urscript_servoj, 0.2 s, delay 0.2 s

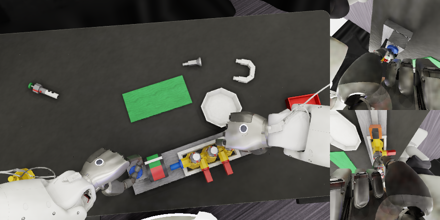R joints 133 -27 -87 111 -100 -37 9, 342 -179 122, 0 0 -100, -51 -86 0, 0, tips -42 -95 190, -41 -99 190, -28 -76 99, -8 -78 92, 10 -84 81. L joints 99 -42 -62 116 -81 -40 -14, 296 74 78, -13 -49 -86, 96 -29 1, 0, tips -36 96 191, -36 101 191, -19 77 101, 2 79 94, 19 86 84. Camera 241 7 956, 25 -2 -97, -10 -100 0
servoj([2.3242, -0.4799, -1.5131, 1.9407, -1.7516, -0.6476, 0.1621]) # right
rq_move(255) # right
set_thumb([-0.042, -0.095, 0.190]) # right
set_index([-0.041, -0.099, 0.190]) # right
set_middle([-0.028, -0.076, 0.099]) # right
set_ring([-0.008, -0.078, 0.092]) # right
set_little([0.010, -0.084, 0.081]) # right
servoj([1.7329, -0.7289, -1.0847, 2.0217, -1.4163, -0.6904, -0.2523]) # left
rq_move(255) # left
set_thumb([-0.036, 0.096, 0.191]) # left
set_index([-0.036, 0.101, 0.191]) # left
set_middle([-0.019, 0.077, 0.101]) # left
set_ring([0.002, 0.079, 0.094]) # left
set_little([0.019, 0.086, 0.084]) # left

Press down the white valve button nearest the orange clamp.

servoj([2.3591, -0.4835, -1.5201, 1.9559, -1.7354, -0.6393, 0.1845]) # right
